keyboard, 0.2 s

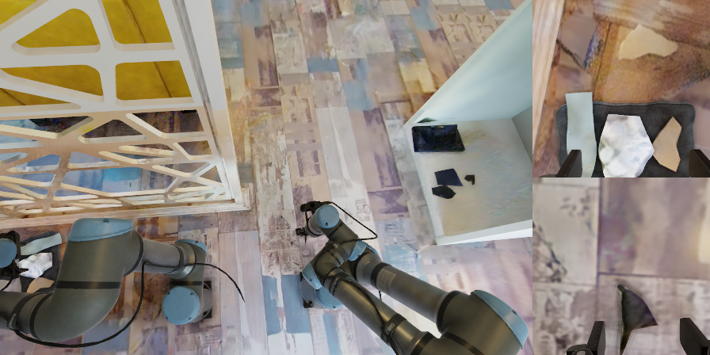R 227 1175 184, 0 100 0, 98 0 20, 62. L -806 1027 68, 0 100 0, 35 0 -94, 87. Camera 1210, 3 94 35, 100 -4 0

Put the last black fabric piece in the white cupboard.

R> f3 s2 x1
